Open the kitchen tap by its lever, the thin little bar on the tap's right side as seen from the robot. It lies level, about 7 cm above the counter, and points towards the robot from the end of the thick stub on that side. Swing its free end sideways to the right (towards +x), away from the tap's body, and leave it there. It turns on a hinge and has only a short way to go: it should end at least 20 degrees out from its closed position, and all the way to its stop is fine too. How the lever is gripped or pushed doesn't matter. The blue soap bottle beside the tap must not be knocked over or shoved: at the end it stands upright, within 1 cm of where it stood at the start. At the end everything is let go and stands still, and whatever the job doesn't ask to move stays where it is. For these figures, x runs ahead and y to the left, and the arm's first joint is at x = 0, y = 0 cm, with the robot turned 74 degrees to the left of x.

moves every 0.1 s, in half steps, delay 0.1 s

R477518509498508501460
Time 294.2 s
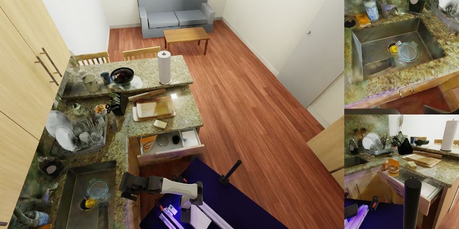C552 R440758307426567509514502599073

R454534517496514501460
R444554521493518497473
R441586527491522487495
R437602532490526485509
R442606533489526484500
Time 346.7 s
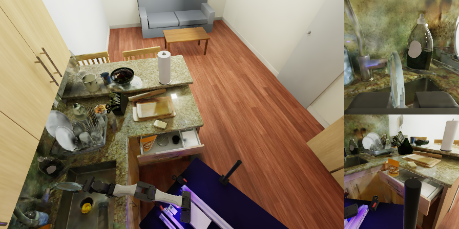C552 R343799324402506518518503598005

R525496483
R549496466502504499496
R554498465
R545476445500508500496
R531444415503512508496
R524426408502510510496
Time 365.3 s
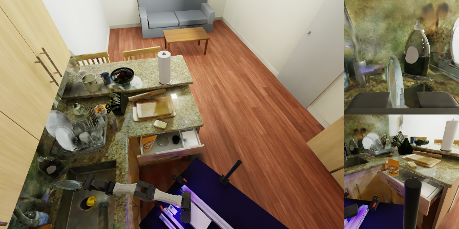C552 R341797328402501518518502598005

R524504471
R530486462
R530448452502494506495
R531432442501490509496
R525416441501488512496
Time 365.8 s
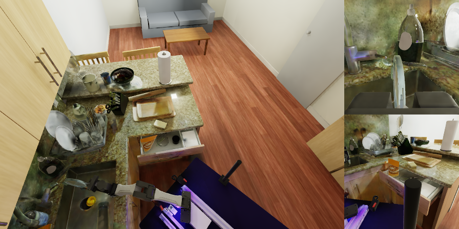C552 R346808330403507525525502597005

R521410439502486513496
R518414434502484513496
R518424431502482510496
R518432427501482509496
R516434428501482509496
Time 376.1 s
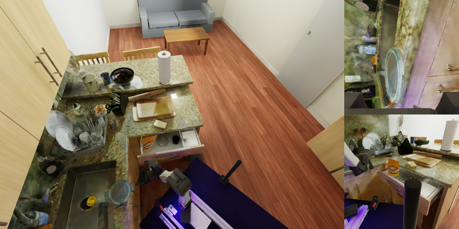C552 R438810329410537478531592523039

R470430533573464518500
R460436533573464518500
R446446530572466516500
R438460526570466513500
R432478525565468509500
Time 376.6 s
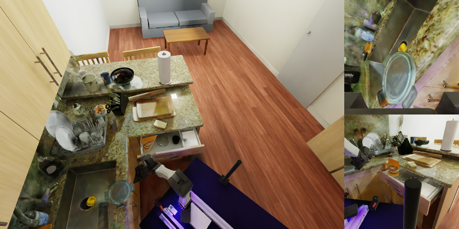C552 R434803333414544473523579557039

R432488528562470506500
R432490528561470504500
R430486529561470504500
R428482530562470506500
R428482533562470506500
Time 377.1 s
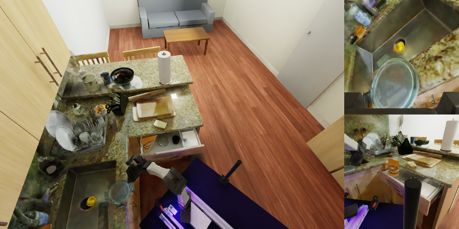C552 R423804334422555471511558581039

R430484532561470504500
R430486532559472505500
R448484526546478507500
R458494524533486506500
R466502521523490506500
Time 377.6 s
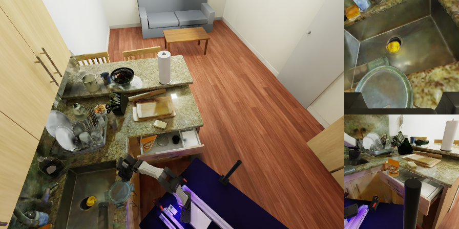C552 R413805337428565476498533594039

R466508518516492506500
R469506512515492507500
R466496511514494510500
R465488509512494511500
R467490508511494509500
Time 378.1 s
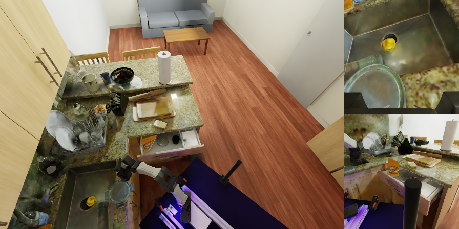C552 R411811339429567478497528596039

R467494508510494508500
R467492508511494509500
R470484509511494509500
R473478507510494510500
R474476508510494510500
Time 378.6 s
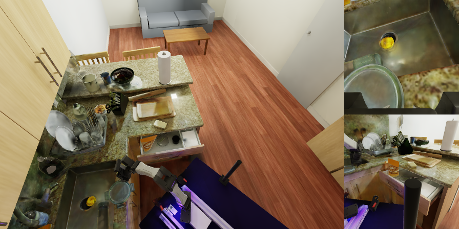C552 R410813339430568478496527596039

R476476507510494510500
R476476507510494510500
R476476507510494510500
R481480504507496510500
R488488501503498505500
R496496498
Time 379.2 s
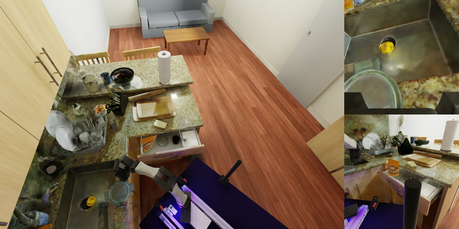C552 R407811340427566480493523597039

hold
hold
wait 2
R491510487499496498495
R481516476500494500495
R481518472500492500500
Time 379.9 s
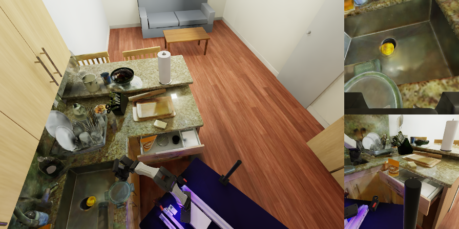C552 R406811340427565479492522597034

R487524482
R493522497
R499522503
R506526501
R509532499
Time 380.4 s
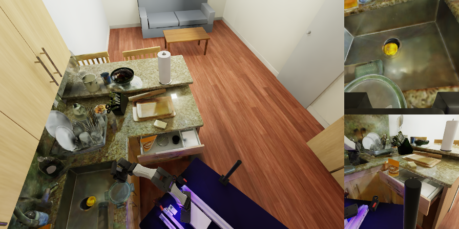C552 R402813337427564477489521597032

R512536496497500495500
R517542496495500493500
R518542495495500493500
R518540495495500493500
R520536494495500493500
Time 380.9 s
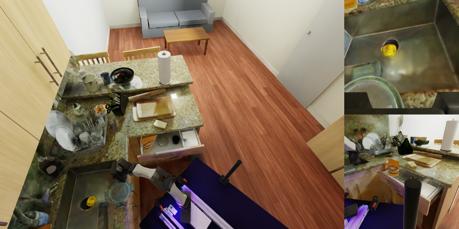C552 R401815337426564478488521597032

R520534494495500493500
R520530494495500493500
R518530495495500493500
R518528495495500493500
R518528495495500493500
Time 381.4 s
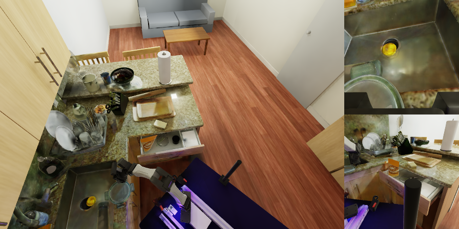C552 R402816337426564477488521597032

R514524495497500495500
R514522495497500495500
R514522495498502494500
R514522495498502494500
R514522495498502494500
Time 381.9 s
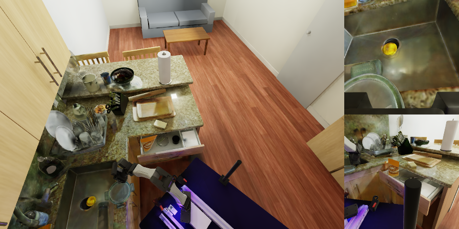C552 R402817337426563477488522597032

R514522495497502492500
R514522495499502491500
R514522495497502492500
R514522495497502492500
R514522495499502491500
R514522495499502491500
R514512495497502492500
R515502494497502492500
R515504494497502492487
R514506495498502494487
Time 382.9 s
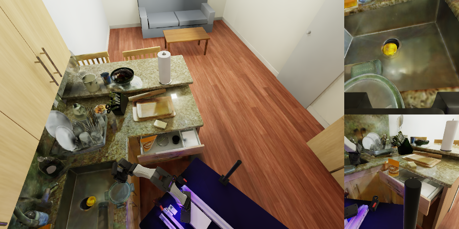C552 R402817337426563477488521597029

R513504494498502494474
R513506498500504493483
R512506499500504493485
R512506499500504493485
R513506501500504493485
R512504499501504494490
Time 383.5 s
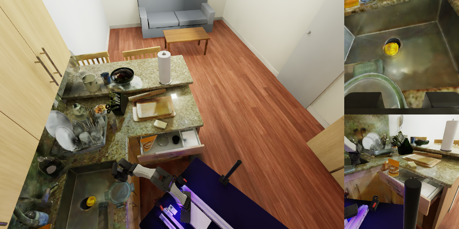C552 R402817336426563475487522597016

R508502502
R507504500
R506504501
R506504501
R503504501
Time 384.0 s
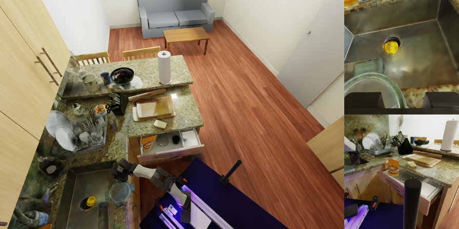C552 R403817336427564476488522597016

R503504501
R501504502
R501504502
hold
R500504500
R500504500
R500504500
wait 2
R500498500
R500492500
R500478500
R498462501
R492462503
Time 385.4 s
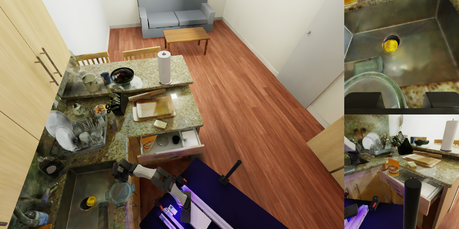C552 R405816336429566477490523597015

R485464506500498507490
R482464505501498509490
R481464504502498510490
R479464505502498510490
R479464505501498512490
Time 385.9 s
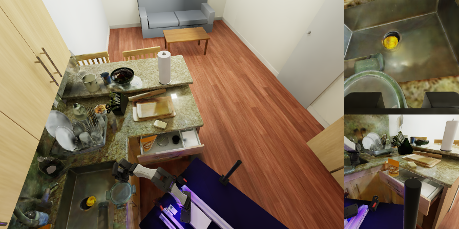C552 R406816336431568477491524597015

R479466505501498512490
R479466505501498512490
R481468504501496512490
R482470503501496509490
R488480501500496507490
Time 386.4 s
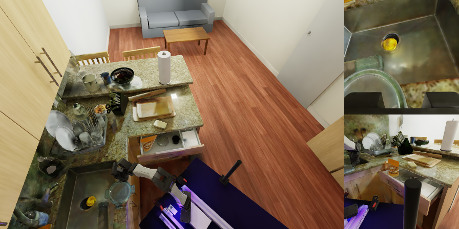C552 R405814337430567478491522597015

R493488497499496506490
R499496496
hold
hold
hold
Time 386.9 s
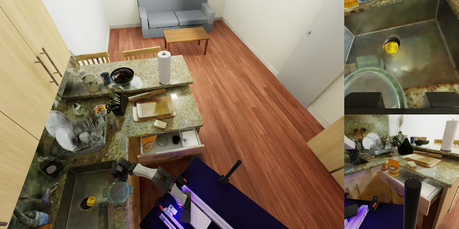C552 R404813336428566477489523597015

hold
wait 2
R504492499
R506482501
R508468502
R508450502
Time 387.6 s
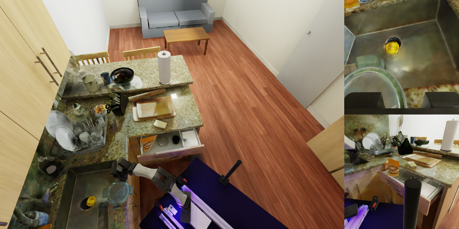C552 R404813336429566476489524597015

R501446504
R493446507506500508490
R495452506506500508490
R496458505506500508490
R497460507505500507490
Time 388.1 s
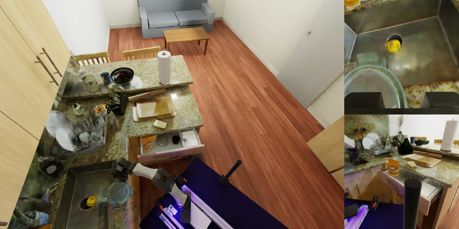C552 R405811335430567475489525596015

R497460507505500507490
R496464505505500507490
R496474505503500505490
R499490503
R502504503
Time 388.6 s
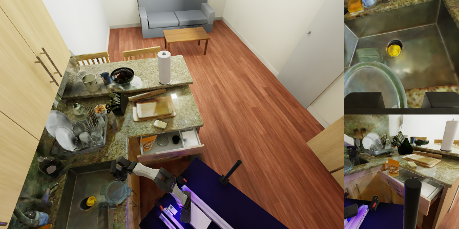C552 R404806336428565476488522597015

R504508502
R501508502
R501508502
R501508502
R501508502
R501506502
R501506502
R501506502
R500506500
R500506500
R500506500
R503522501
R503536501
R504536499
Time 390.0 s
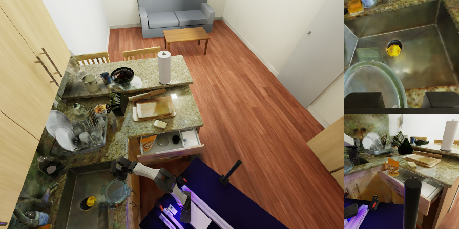C552 R404805336427565477488522597015

R514552495497500495490
R518562495495500493490
R520564494494500492490
R519554492494500492490
R516552491495500493490
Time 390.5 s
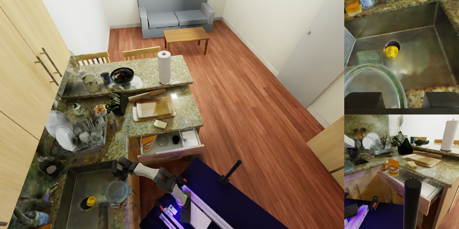C552 R404808337426564478488520597015

R516554491495500493490
R519556489494500492490
R518552490494500492490
R518548490494498492490
R517548493494500492490
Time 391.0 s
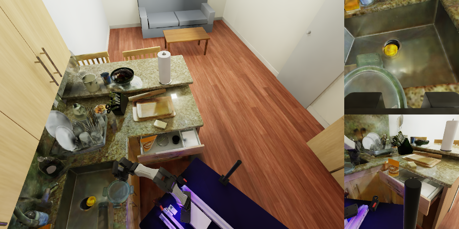C552 R405811337426563478488520597015

R516548491494498492490
R516546491496498491490
R515544490496498491490
R515544490494500492490
R515544490494500492490
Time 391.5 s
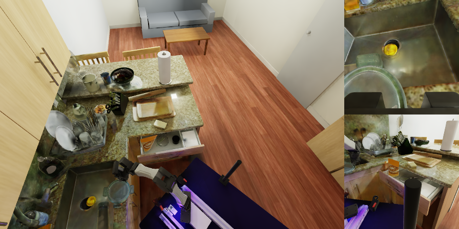C552 R405811337426563478488520597015

R515546490493500490490
R513538491494500492490
R508526494497500495490
R504512495
R501504497
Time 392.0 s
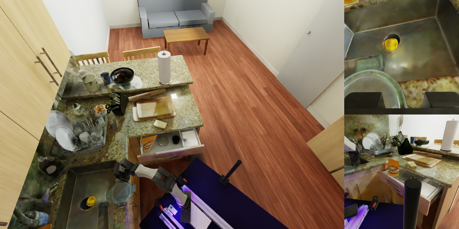C552 R407816336428565477489522597015

R501504497
R502504499
R502504499
R502504499
R502504499
R502504499
R502504499
R502504499
R502504499
R491502497499488498490
R482502495499474498490
R469500494500464500490
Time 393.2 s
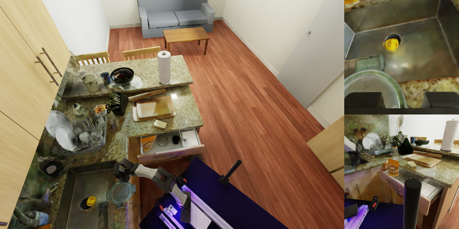C552 R406816336429565474487523596015

R462500495502458503490
R466500497506462505490
R468500500507468507490
R477498502507478507518
R482496503507486507518
